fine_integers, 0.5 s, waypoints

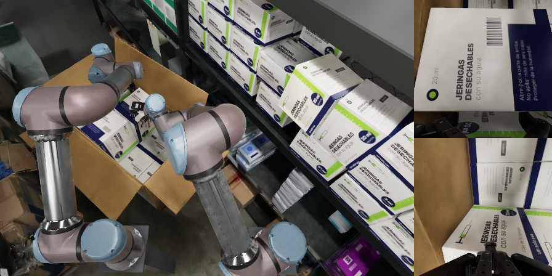R 620 265 1, 44 31 -84, -76 63 -17, 1. L 733 408 -22, -10 -12 -99, -79 61 1, 88. Camera -114 -37 990, 52 1 -85, 1 -100 0
62030,26485,124,-11478,23021,1116,60,73267,40829,-2198,13211,-26930,902,8759

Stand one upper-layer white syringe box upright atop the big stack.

61641,25911,-2605,-11257,22819,1241,0,73221,40848,-2149,13194,-26896,974,8760
